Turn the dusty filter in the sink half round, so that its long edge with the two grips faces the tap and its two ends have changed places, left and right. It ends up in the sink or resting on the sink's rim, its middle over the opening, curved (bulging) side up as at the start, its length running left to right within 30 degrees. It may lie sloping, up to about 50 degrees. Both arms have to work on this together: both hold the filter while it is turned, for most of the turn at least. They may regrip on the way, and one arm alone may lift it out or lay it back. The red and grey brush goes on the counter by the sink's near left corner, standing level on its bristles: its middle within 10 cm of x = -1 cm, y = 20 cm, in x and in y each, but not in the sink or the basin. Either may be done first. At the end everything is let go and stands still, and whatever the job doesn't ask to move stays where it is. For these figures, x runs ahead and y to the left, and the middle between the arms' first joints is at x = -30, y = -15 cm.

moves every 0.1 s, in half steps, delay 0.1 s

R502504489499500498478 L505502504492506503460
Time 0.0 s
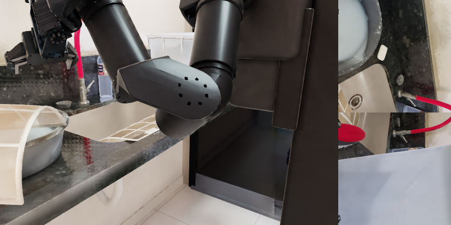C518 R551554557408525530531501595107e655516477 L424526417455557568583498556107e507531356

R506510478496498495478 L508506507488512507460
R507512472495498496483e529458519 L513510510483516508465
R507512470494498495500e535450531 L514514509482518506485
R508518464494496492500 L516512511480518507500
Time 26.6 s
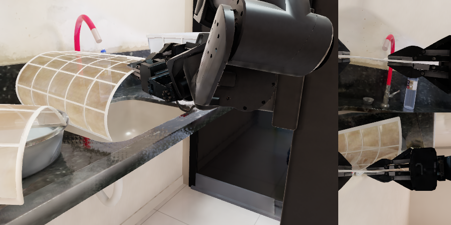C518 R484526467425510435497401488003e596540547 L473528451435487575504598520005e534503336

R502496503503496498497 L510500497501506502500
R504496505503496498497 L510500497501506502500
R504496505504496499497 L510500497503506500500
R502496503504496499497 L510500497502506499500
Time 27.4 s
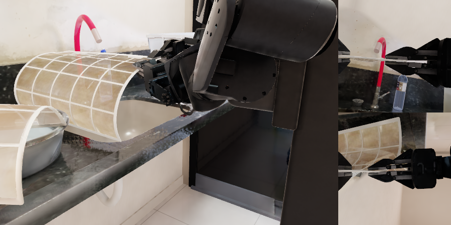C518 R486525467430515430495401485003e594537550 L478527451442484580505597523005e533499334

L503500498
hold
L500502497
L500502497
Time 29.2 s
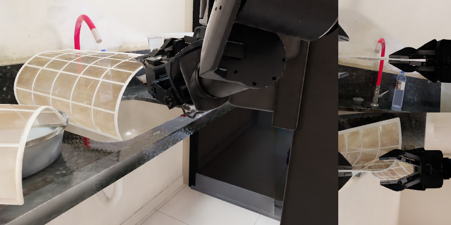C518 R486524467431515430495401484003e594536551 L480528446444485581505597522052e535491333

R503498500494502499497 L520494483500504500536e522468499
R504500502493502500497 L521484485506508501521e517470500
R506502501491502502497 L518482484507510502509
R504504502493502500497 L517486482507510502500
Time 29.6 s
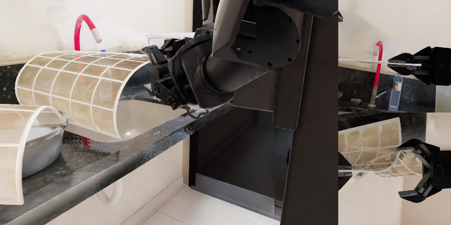C518 R486524468429512430495401488003e595537551 L484525442448482583504597524095e538484332

R504504502493502500497 L520486483507510502500
R502504503494502502497 L516488485504508502500
R505506504494502502497 L513484490507510502500
R508508507493502500497 L512476493512512503500
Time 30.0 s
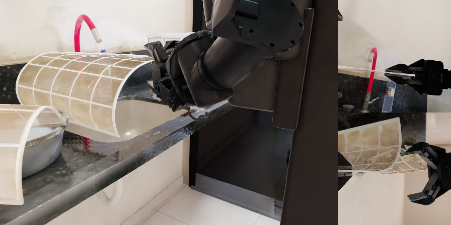C518 R487524469428508431496400492003e598537550 L486522439453476585504596529095e538480332

R508510507493500500497 L512474493514514505500e497498500
R508510507493500500497 L512474496514514505500e497502500
R509510508491502502497 L506472495514514505500
R510510507492502503497 L505470496515514506500
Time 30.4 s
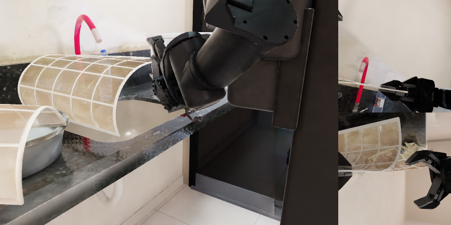C518 R488526471428504431497400497003e601537550 L488517438461467586504593537095e537479332

R513512508494500502497 L506472498515514506500
R510510507494500502497 L506476498514514505500
R512510509494500502497 L502474499513516508500
R517512510494498502497 L498470501514516509500
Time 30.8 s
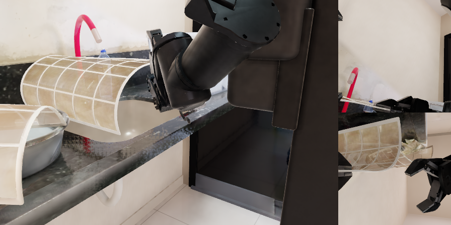C518 R490527472428499431500400502003e605536551 L489511437472455585504588547095e532480332

R520512510494498502497 L497470502514516509500
R516512508 L498476501510514507500
R520510507496498501497 L492478503510514510500
R524510509494496502497 L489476506511514512500
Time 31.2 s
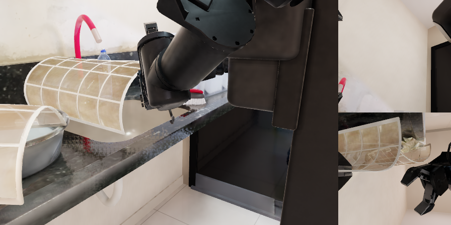C518 R494529474429495430502400505003e608534552 L488505437483447583503584555095e526482332

R527512510494496502497 L486474508511516514500
R523510508496496501497 L489478506508514511500
R524508505496496501497 L484484509507512512500
R525506507496496501497 L481486511505512514500
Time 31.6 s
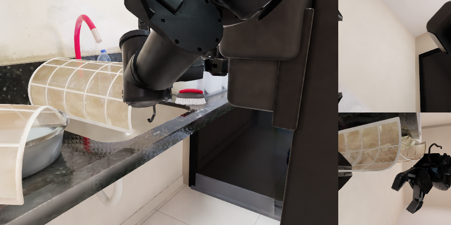C518 R498530476431492428503400509003e612531554 L485501438494441580501580560095e518485333

R528508507496494501497 L480486513504514515500
R528508507497494500497 L480486513502512513500
R522508506 L483488510501510512500
R521504505498496501497e516494498 L483492510501510512500
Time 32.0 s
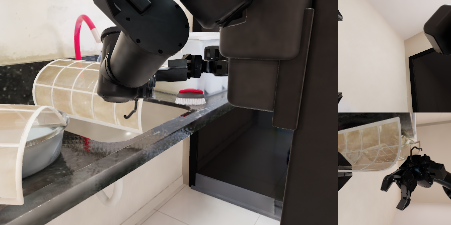C518 R503532478433491426503401510003e615528555 L480499440506439579498579561095e510487334

R524502502497494502497e516494498 L480494513500508513500
R522504503 L478494517500508513500
R522506503497496500497 L476494515498510511500
R524502502 L476496515497510512500
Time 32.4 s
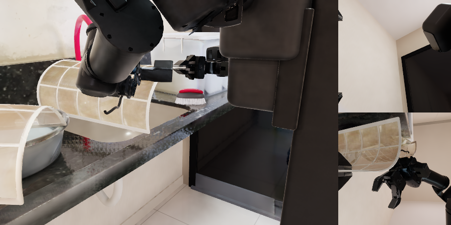C518 R507532479435489425503401512003e617526555 L476498442514440579495579561095e504487336

R521504505498496501497 L480496513498508511500e471508511
R518504504 L481496514498506511500
R517504502500496500497 L479498515496506511500
R520502503 L478500517496508511500
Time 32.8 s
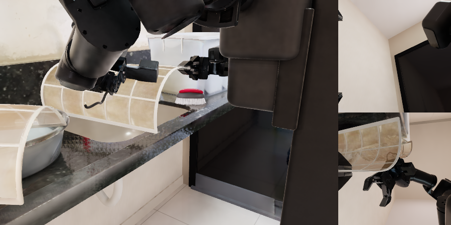C518 R511533480438488423504401512003e619523557 L471497445523443579491580560095e496488340

R520502503498496501497 L478500517496508511500
R518502501 L478498517494508512500
R517504502498496501497 L476498515494506512500
R514502502 L484498512496504508500
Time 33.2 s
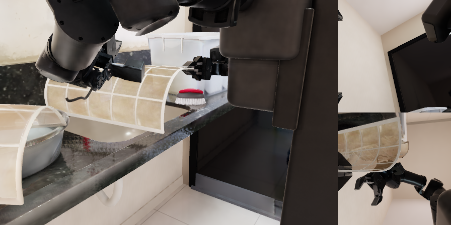C518 R515533480440487421504401513003e621521558 L465497448530448580488581558095e490487343

R512504503498496501497 L487502512496504508500
R514502502 L482502513494506509500
R514504502 L478500517493506510500
R516502501498498501497 L476500518493506510500
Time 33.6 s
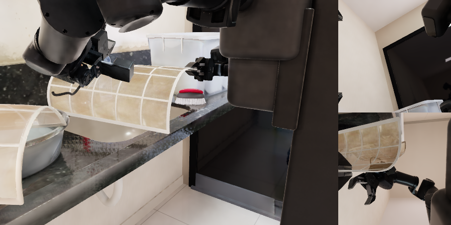C518 R517534481441486420505401513003e621520558 L462497450535452580485582556095e485486346

R516502501498496501497 L478502517493506510500
R516502501 L478502517493506510500
R511504502498498501497 L482500513495506506500
R513504500498496501497 L482500513495506506500
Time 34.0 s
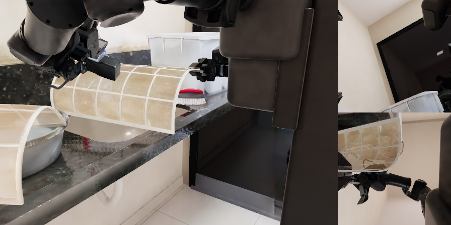C518 R520535482443486419505401514003e623518559 L457497453541458581481583553095e479484350

R513504500 L479504515492504509500
R514504502500498503497 L478504517490504510500
R516504501 L479504518490506510500
R514504499498498501497 L479502518492506509500
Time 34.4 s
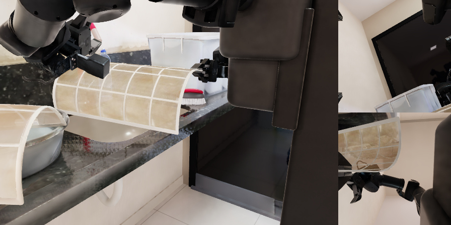C518 R522535482444485418507401514003e623517559 L453498456545464582478584549095e475483354

R514504499498496501497 L478502517492504509500
R510502500 L484502512492504506500
R508504501500498503497 L482502513492504506500
R513504500 L480504517489504506500
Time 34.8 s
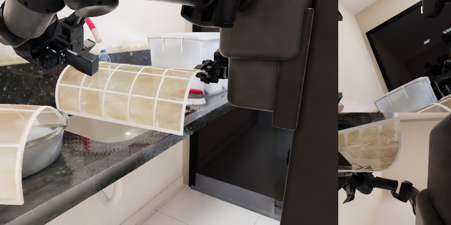C518 R524536483446484417508401514003e624516560 L448499459549472583474586544095e471481359

R513506500500498503497 L479504518488504507500
R513506500 L479506518487504510500
R513506500500496503497 L476506518487504510500
R513506500 L478504517488504507500
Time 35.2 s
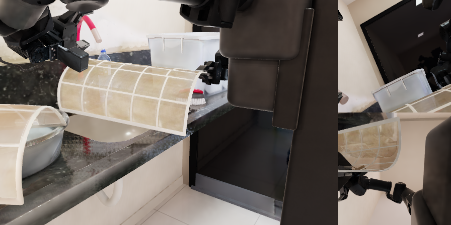C518 R527537483448483416510401514003e625515560 L443500462552482583470588538095e467479364

R510506500498498504497 L480504517488504507500
R512506499 L480506517486504505500
R512508499500498503497 L480506520485504506500
R513508500500496503497 L477506519485502506500
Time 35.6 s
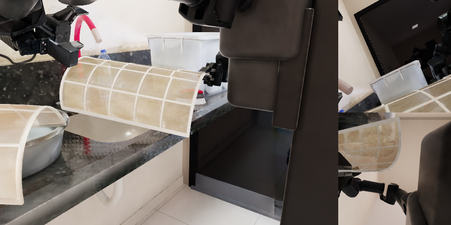C518 R529538483449482416512402514003e625515560 L439501466555491583468590531095e463476371

R513508500498496504497 L479506518485502506500
R510508500499498506497 L481510519481504504500
R509506498 L483514520478504504500
R509506498499498506497 L481512521478504504500
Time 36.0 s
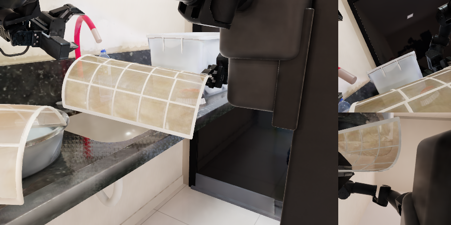C518 R531540484452480415515402514003e625515560 L435502470557503582465591521095e460473378

R509508498499498506497 L483512520480502503500
R506508498499498506497 L488516521478504501500
R506506498500498507497 L493522520473504500500
R505506496500498507497 L495522521472504499500
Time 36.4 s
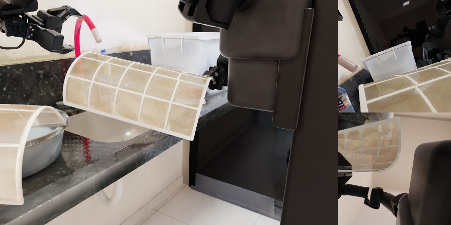C518 R532542484454479414520403513003e625516559 L432505474559516579465593507095e457469388

R503506498502498506497 L501522519473506497500
R502506499501498504497 L508526517474506495500
R502504499501498504497 L512526516472506493500
L515524514477506492500
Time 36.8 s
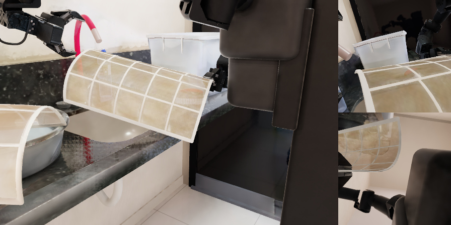C518 R532543484456479413523403512003e625517559 L433509477562527574467594493095e455467397

R502496496501498502497 L517524512482506493500
R502494496503498500497 L517526510485504494500
R502494496 L517524510487504492500
R502496499503498500497 L516520508488504494500
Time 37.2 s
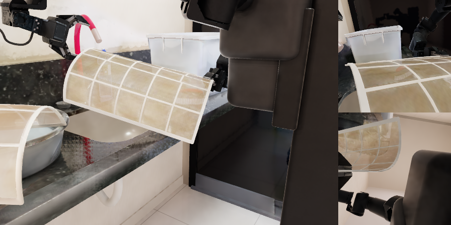C518 R533543484457480412523403510003e625516559 L436513480566531569471594484095e454466404

R502496499 L514518505488502494500
R500490497504498499497 L512516506494502495500
R499488496505500496497 L510516507499500496500
R499486498 L510514507502500496500
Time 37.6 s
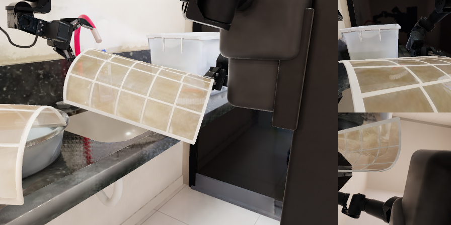C518 R533542484457482411522403509003e625515560 L438515481568532566474595481095e454467408

R499488498503500498497 L511512504502500496500e501500504
R499490498505500496497 L511510504502502496500e500498507
R502490499 L510512503
R502492499503500498497 L509508506500502497500
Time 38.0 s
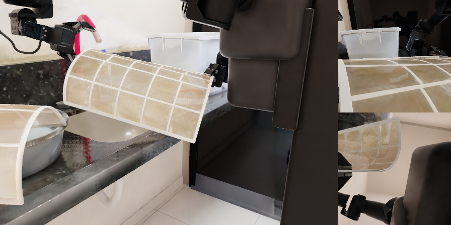C518 R533539483456485411520402506003e625513561 L440517483569528567477596483095e454468409

R499492498 L508510504
R499492498503500498497e503500498 L508510504499500496500
R499492498 L509508506
R500492497500500497497 L509510506500500497500
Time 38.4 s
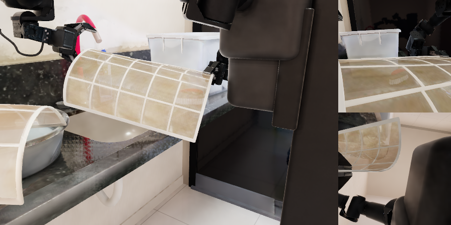C518 R532538483456488411519402504003e625512561 L441518484569526568479596484095e454469409

R502492496502498496497 L509508506
R503494498 L510510503500502497500
R502492499503500498497 L510508503
R499492498 L510510503499502496500
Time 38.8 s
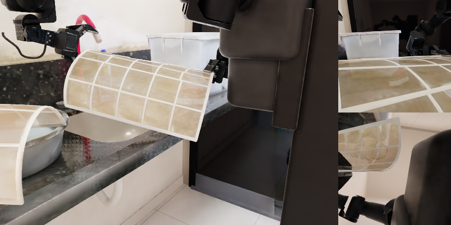C518 R532537483456489411516401504003e626512561 L442519486569524568480597486095e454470409

R500492497 L508508504502500496500
R502496499 L504508502
L503506498
L503504498
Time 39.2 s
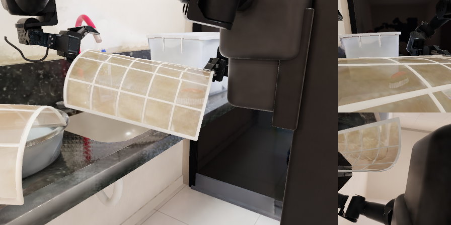C518 R532536483456490411516401503003e626510562 L443519486570522568481597487095e454471409

L503504498
L503504498
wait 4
L501502504499502498460
L502502506499502498460
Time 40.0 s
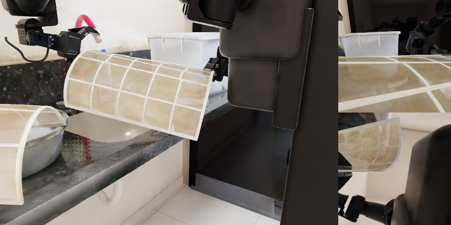C518 R532536483456490411516401503003e626510562 L443520486570522568482597487091e454471409

R500500500500500497497 L503502510500502500460
R502500499 L500502507500500500460
L501502504500500500460
L500500503500500500460
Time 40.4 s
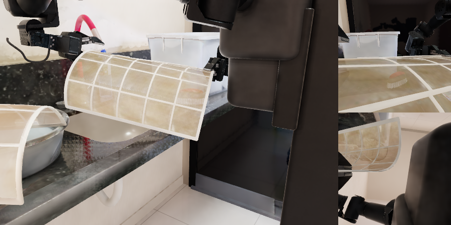C518 R532536483456491411515401503003e626510562 L443520487571522567482598487027e454471411

L500500503500500500474
L500500503500500500490
hold
hold
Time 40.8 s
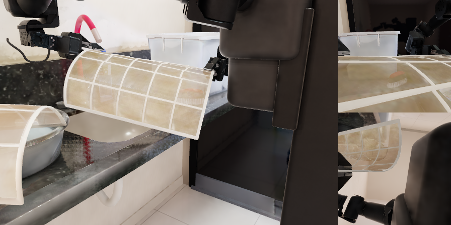C518 R532536483456491411515401503003e626510562 L443521487571522567482597486006e454471411

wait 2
R496500511500504500508 L496500501500496500496
R489500523497510500500 L491500502500494500496
R487498530496516498500 L488500501502492499496
R493500520498510497500 L492502499
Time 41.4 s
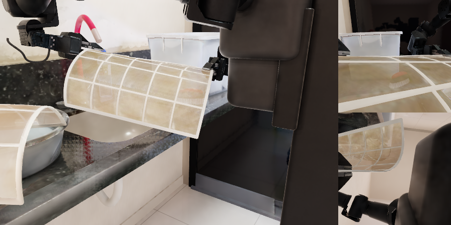C518 R531535485452490413515401503004e627508562 L442520488569522569483598486006e454471411

R493500520499510498500 L493504498499494498496
R489500526499512498500 L492504499499492498496
R490498530498516497500 L489504498500492497496
R490498530498516497500 L489504498502492499496
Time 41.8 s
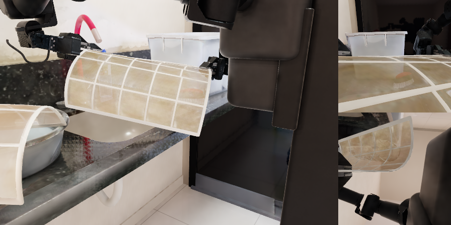C518 R529535491443489418514401503004e629503563 L441521488566521573485598486006e454472409

R491500529498514497500 L489504498500492500496
R496502515499508498500 L492502496
R496502515499508498500 L495502496500494500496
R492500523496512498500 L492504496499492498496
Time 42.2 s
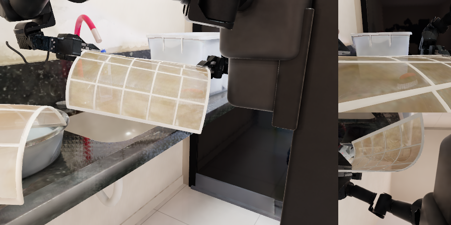C518 R527535495437489423513401503004e630499564 L439521489562521575486598485006e453473408

R490500527496516498500 L489502496500490497496
R490502527498516497500 L489504496500490500496
R494500522496512495500 L491506494500492500496
R494500522496514495500 L491504494500492500496e501492484
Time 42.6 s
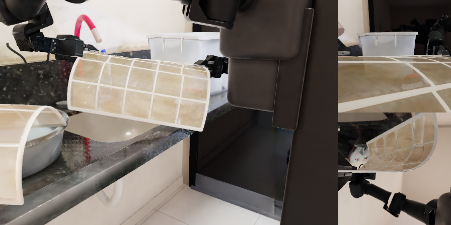C518 R525534500429489430512401504004e630495565 L438522488558520579488598484006e453473405

R491502524498516497500 L491504492500490500496e502490479
R491502524498516497500 L490504487499488498496
R491502524495516496500 L490502487499488498496
R496502515496512498500 L494500492500492500496
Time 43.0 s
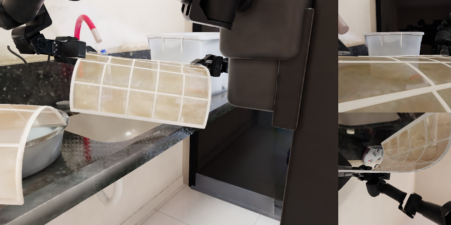C518 R522534506421489439510401505004e630492566 L437523487553519583490598483006e454472401

R494502515498512497500 L493500488501492502496
R487502520498516497500 L492502483500488500496
R485502521498518497500 L492502479500486500496
R489502518495516496500 L494502482500488500496
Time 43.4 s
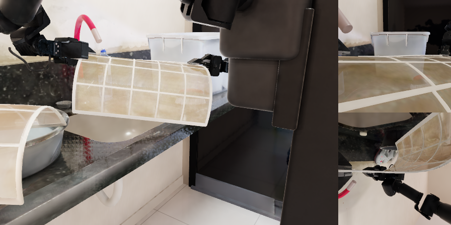C518 R519534511414489450509401505004e631490566 L436523485546519587492598482006e455472393

R488500514496516495500 L496500478502486499496
R487500512498516497500 L496500471502486499496
R487500510498516497500 L498500467502486499496
R484502512496518495500 L497500470500484500496
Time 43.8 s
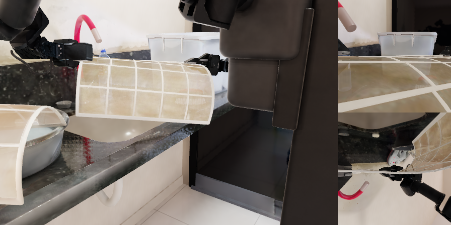C518 R516534514409490459508400506004e631490566 L436524481539518590495598482006e457473385

R489500508498512497500 L499500476500488500496
R490500503496508498500 L499498476503490500496
R487502502498510497500 L500498473502490499496
R486500501498510497500 L502500469502488499496
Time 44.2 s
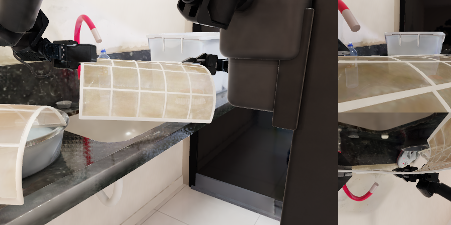C518 R513534516406492467506400506004e631493565 L435525475532518593497598482006e461474375

R486500501498510497500 L501500472500490500496
R486502501496510498500 L501500472500490500496
R484500499497510500500 L503498470500490500496
R486500501499510498500 L503500470500488497496
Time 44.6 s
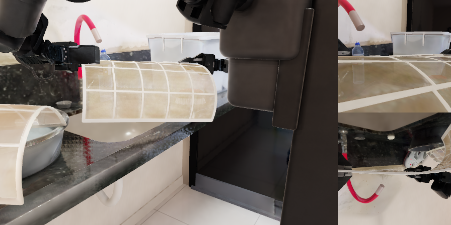C518 R510534516403494475504400507004e632499563 L435525469524519595499598481006e466476366

R482502499498508497500 L501500472500490497496
R479504498498504497500 L499500471500490500496
R476502498496504498500 L499500471500490500496
R474502499497506500500e504550475 L499500471500490497496
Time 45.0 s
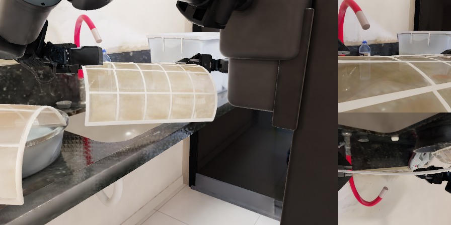C518 R507535516402496479502400509004e633505560 L435526463517519597501598480006e471479359

R476502498497506500500e503550473 L499502471500490497496
R477502499496506498500 L500502473499490498496
R477504499498506497500 L500502473499490498496
R481500501 L499498481500494500496
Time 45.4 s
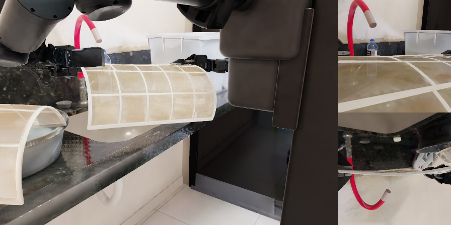C518 R502536515402498482501401510004e633513556 L434528457510520597505598479006e477483353

R478502501499502498500 L498498484500494500496
R473504500498502497500 L497498480499492498496
R468504501 L497500475499490498496
R467502499499504498500 L498498477499490498496
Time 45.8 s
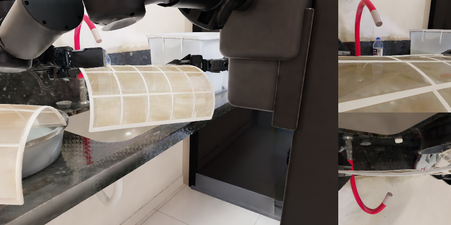C518 R497537515401500484498401512004e630520553 L433528452504522598507597478006e482487348

R467504499498504497500 L499498478499490498496
R472502499 L499496478499490498496
R473502497497502500500 L499496481500492500496
R482500499 L500498487
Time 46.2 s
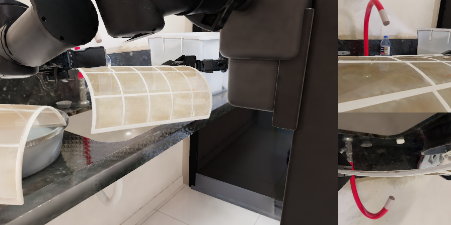C518 R491537515401502486497401513004e626526551 L432529448497523597510597477006e488491344

R483500498499500498500 L500500490499496498496
R482502499 L502500489499494498496
R480502500499500498500 L503500488499494498496
R482502499 L503500490499494498496
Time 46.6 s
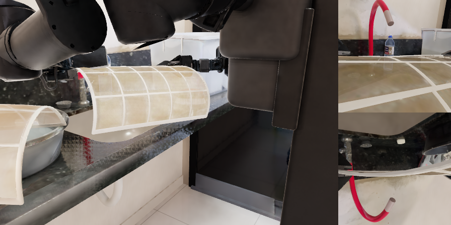C518 R488538515401503486495401514004e624529550 L432529445493524597512597477006e492493343

R483502498499500498500 L503498490
R485502496 L504498492500496500496
R488500497499500498500 L502498493
R488502497 L504500495499498498496
